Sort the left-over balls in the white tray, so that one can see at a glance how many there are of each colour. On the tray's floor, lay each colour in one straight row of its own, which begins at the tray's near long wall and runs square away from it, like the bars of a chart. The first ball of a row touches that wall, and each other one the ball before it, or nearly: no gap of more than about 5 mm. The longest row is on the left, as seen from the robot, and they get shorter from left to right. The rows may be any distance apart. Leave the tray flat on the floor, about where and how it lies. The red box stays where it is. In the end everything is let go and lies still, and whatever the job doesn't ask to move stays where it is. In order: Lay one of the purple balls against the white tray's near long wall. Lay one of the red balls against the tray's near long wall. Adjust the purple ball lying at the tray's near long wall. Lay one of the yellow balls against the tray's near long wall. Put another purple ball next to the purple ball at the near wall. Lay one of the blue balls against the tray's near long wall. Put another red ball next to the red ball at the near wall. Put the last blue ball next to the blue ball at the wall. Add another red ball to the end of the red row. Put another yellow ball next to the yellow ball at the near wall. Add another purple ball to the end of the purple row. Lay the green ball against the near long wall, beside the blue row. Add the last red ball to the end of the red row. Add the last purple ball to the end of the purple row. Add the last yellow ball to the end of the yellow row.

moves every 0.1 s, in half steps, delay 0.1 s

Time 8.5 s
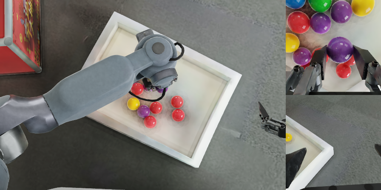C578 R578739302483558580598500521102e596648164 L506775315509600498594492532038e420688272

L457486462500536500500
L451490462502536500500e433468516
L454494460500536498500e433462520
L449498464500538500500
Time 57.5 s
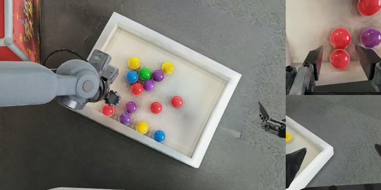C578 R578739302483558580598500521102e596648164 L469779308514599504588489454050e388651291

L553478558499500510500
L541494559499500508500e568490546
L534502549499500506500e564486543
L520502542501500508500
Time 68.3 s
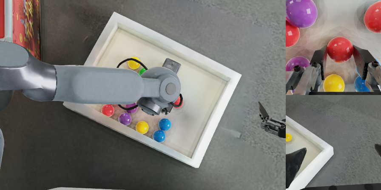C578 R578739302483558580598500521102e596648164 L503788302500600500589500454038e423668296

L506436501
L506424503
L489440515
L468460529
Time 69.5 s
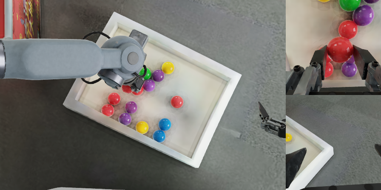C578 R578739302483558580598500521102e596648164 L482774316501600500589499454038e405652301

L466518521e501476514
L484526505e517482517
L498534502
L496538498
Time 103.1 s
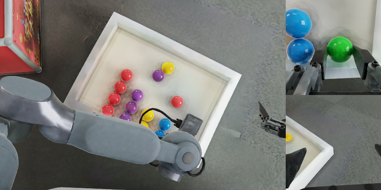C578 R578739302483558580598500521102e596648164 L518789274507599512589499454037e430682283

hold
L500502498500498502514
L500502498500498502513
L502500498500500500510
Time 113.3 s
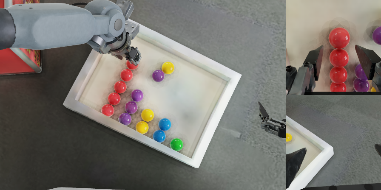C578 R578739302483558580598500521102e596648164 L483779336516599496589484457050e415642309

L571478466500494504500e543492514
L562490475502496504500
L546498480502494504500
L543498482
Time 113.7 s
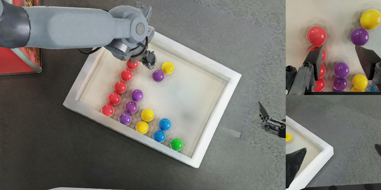C578 R578739302483558580598500521102e596648164 L494775331512599498592488462050e420640311

L535502487500496500500
L525508492500496502500
L520508496502496502500
L518506498
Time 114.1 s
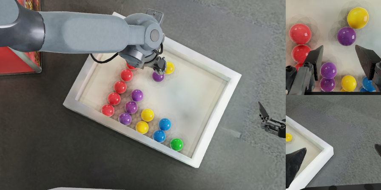C578 R578739302483558580598500521102e596648164 L500777327510599499593490464050e425643311

L514504499500498502500e503520494
L514504499e503522492
L518504496500496500500
L514504497
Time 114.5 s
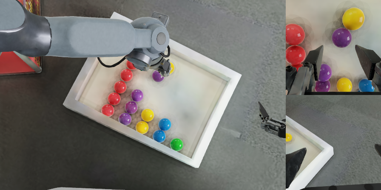C578 R578739302483558580598500521102e596648164 L503778326509600499593491465050e427646310

L510502501
L504498504
L502496506
L502496506
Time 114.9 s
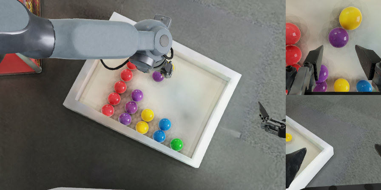C578 R578739302483558580598500521102e596648164 L504779326509600499594491466050e428647309

L502496506
L502496506
L502496506
L500498504
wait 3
L504522504
L506546503
L502558496
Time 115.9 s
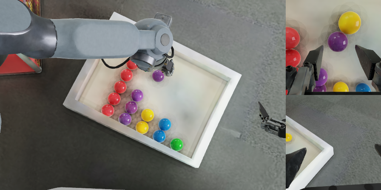C578 R578739302483558580598500521102e596648164 L505781327510600500594491466050e429649309

L498554494e514546477
L498530498500500502483e505532484
L499512494498498500483
L502500498500500500488
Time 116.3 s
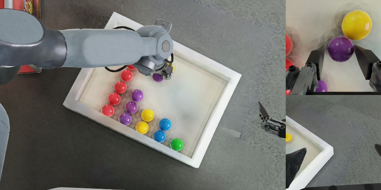C578 R578739302483558580598500521102e596648164 L505789327509600500594491466042e432655306

hold
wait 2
L500480498500500500506
L500460498
L504436504
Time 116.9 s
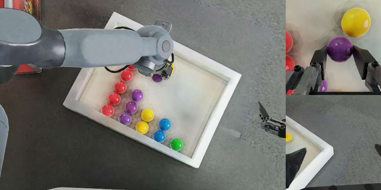C578 R578739302483558580598500521102e596648164 L505787326508600500594492467038e430654306

L506426503500504498500
L485444491502508498500e450476504
L460466479502512498500e438484497
L447500466498512498500
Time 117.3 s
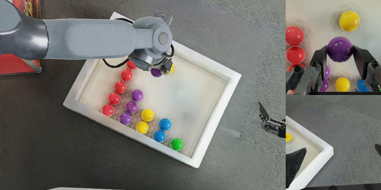C578 R578739302483558580598500521102e596648164 L502775326509600501593492463038e423648308

L451516468500514498500
L466516479500508500500
L487528485498504502500
L501536492498504500500
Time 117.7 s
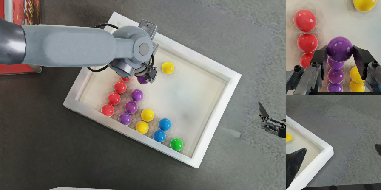C578 R578739302483558580598500521102e596648164 L494777322510600500590491457038e416648307

L495540492498504500500
L492532495500504502500
L494526495
L497522492
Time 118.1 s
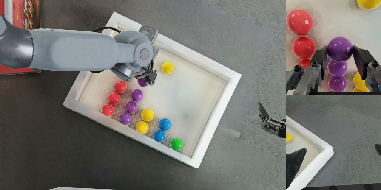C578 R578739302483558580598500521102e596648164 L494783322510600500589491455038e418651306

L496520494
L498518494
L498518494
L498512496
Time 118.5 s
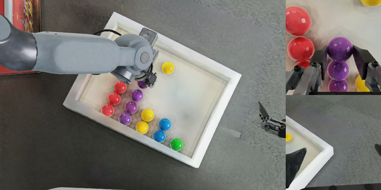C578 R578739302483558580598500521102e596648164 L494787321510600500589491455038e419652305

L498510496e508496503
L500510498e508496503
L498506500
L496502502
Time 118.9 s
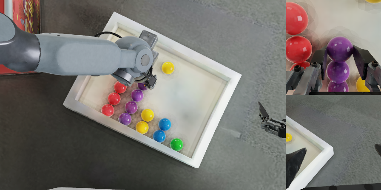C578 R578739302483558580598500521102e596648164 L494788320510600500589491455038e421653306

hold
hold
L498502500500500500514
L498502500500500500513
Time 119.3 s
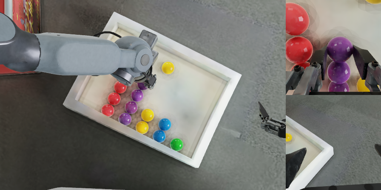C578 R578739302483558580598500521102e596648164 L494789320510600500589491455039e421653306

L498502500500500500510
hold
hold
hold
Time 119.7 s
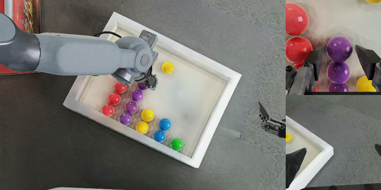C578 R578739302483558580598500521102e596648164 L494789320510600500589491454050e420652306

hold
L498484500
L496466500
L498446502502498498500
L502434500
L525444510501494494500
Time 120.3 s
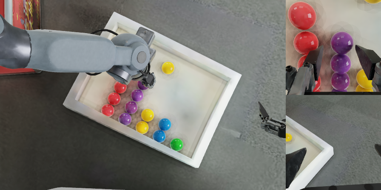C578 R578739302483558580598500521102e596648164 L492782320509600500589492456050e417649307

L548458526503492492500
L557478533505492492500
L555490533505492494500
L544498526504494496500
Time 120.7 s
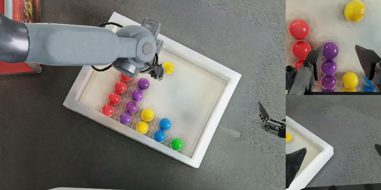C578 R578739302483558580598500521102e596648164 L500775325514599504591489460050e418647308

L536500521502496498500
L529504516502496498500
L523508512502496496500e509522491
L517510509e505524490
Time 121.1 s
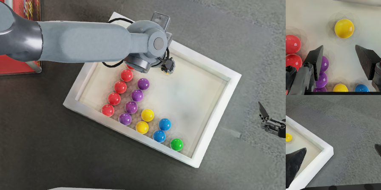C578 R578739302483558580598500521102e596648164 L507775330516599506592488463050e422649308

L514508505500496498500
L514506505
L516506505500496498500
L515506507
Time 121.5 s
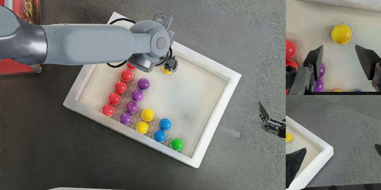C578 R578739302483558580598500521102e596648164 L509777331517598507593487465050e424652307

L512504505
L508502501
L506500498
L504500496e496508496
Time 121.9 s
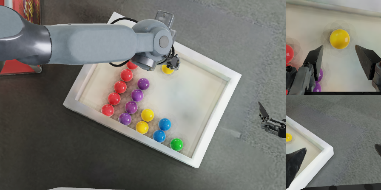C578 R578739302483558580598500521102e596648164 L511778332517598508593486466050e425653306

L504500496e496508496
L502500496
hold
hold
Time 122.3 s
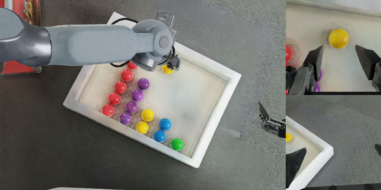C578 R578739302483558580598500521102e596648164 L511778332517598507593486466050e425654306

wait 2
L506526501
L512552503
L508560501
L502554502e520538478
L498530504502498500483e507526485
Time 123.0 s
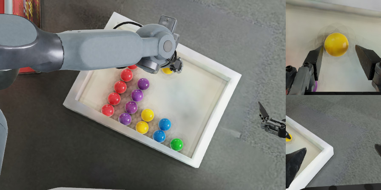C578 R578739302483558580598500521102e596648164 L513785332518598507593485465050e430658304

L502510500500498498483
L502498504500500498488
L500498504
L498498504
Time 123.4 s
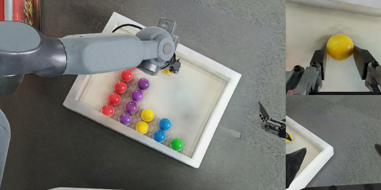C578 R578739302483558580598500521102e596648164 L513789332518598507593485466038e430661302

L498498504
L500478504500500500506
L500458504
L504434506
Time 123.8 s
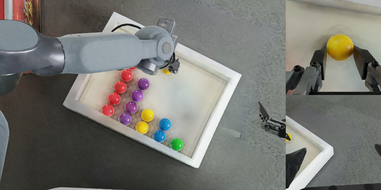C578 R578739302483558580598500521102e596648164 L512787332518598507593485466038e429660303

L506422503502502500500
L500438482502506500500
L493460460502508498500e460494497
L481482439500508500500e453506488
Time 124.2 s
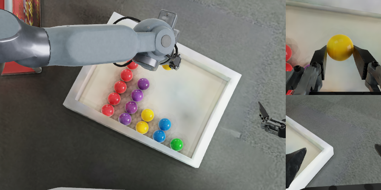C578 R578739302483558580598500521102e596648164 L511775331517598508592486464038e423654305

L480490429498506498500
L489494443
L483502445500506500500
L479506438500508502500
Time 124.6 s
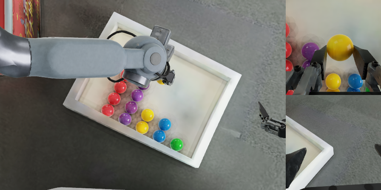C578 R578739302483558580598500521102e596648164 L507773320518598507591486461038e415655303

L481508441
L484516451500506500500e478518482
L482524453500506500500e480522480
L489518461
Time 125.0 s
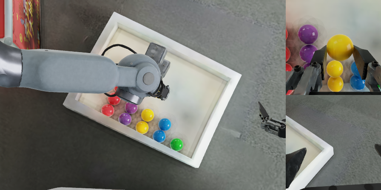C578 R578739302483558580598500521102e596648164 L503775310517598507589487456038e411657301

L499524484
L500534500502502500500
L496540496
L496532496500502500500
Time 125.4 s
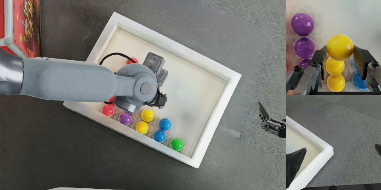C578 R578739302483558580598500521102e596648164 L502781306518598506588487455038e411660299

L498524498
L498520498
L500518496
L500518496
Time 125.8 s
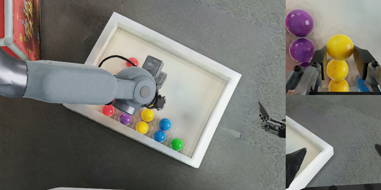C578 R578739302483558580598500521102e596648164 L502785306518598506588487454038e412662298

L498516496e501516490
L498514498e501514490
L500512498
L500506502
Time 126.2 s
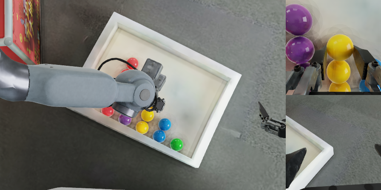C578 R578739302483558580598500521102e596648164 L501788305518598506588487454038e412664296

hold
hold
hold
L502500500500500500514
L502500500500500500513
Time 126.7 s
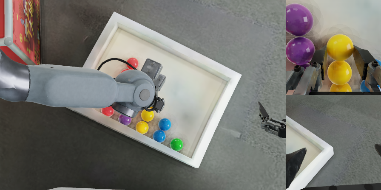C578 R578739302483558580598500521102e596648164 L501789305518598506588487454039e412664296

L502500500500500500510
hold
hold
hold
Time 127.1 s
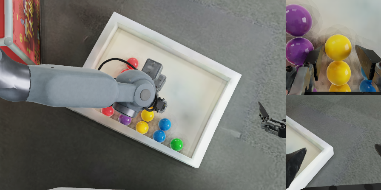C578 R578739302483558580598500521102e596648164 L502789305518598506588487454050e412664296

hold
L496484500
L494466499
L492444501
L494432499500502502500
L497420510499502506520
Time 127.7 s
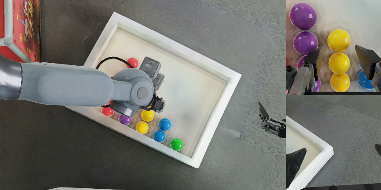C578 R578739302483558580598500521102e596648164 L500782304516599505588488455050e409661297

L504412524497502508520
L506406546499500508534e502460526
L507404554499500508524e506456528
L509412553499500508527
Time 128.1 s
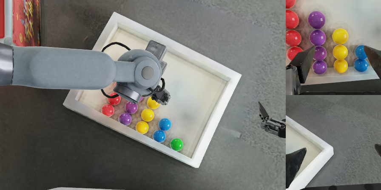C578 R578739302483558580598500521102e596648164 L499765309509600502589493455081e409654302

L507422556501502510516
L504454542501502508509
L503480530500500504500
L498494518498500504500e522468518
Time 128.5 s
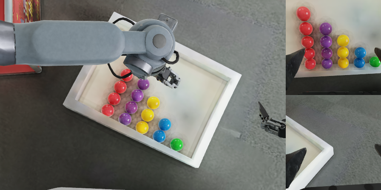C578 R578739302483558580598500521102e596648164 L500753317503600501589497454101e412646307

L500492518499500506500e524464522
L498492520
L497498510
L496500502
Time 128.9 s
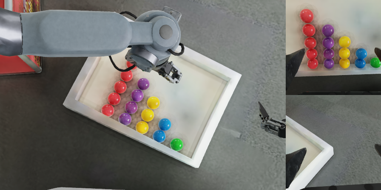C578 R578739302483558580598500521102e596648164 L500752319501600499589499455101e416642309

hold
hold
hold
hold
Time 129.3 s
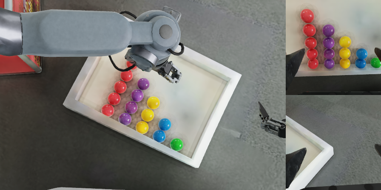C578 R578739302483558580598500521102e596648164 L500752319501600500589499455101e416642309

hold
hold
hold
hold
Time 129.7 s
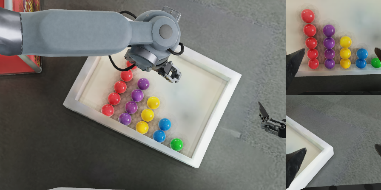C578 R578739302483558580598500521102e596648164 L500752319500600500589500454101e416642309

hold
hold
hold
hold
